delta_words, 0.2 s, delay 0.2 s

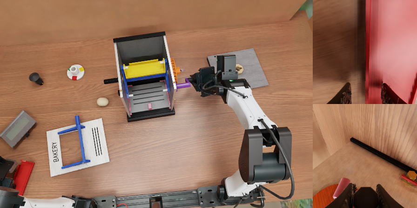R 137 818 396, -52 72 46, 13 60 -79, 18. L -570 926 -2, 1 100 -1, 98 -1 -20, 31. Camera 947, -1 94 34, 100 1 0

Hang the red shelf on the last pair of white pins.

R right 10 up 19 away 8 tipaway 1 cw 2 tipright 2 close 5 L right 0 tipaway 0 open 1
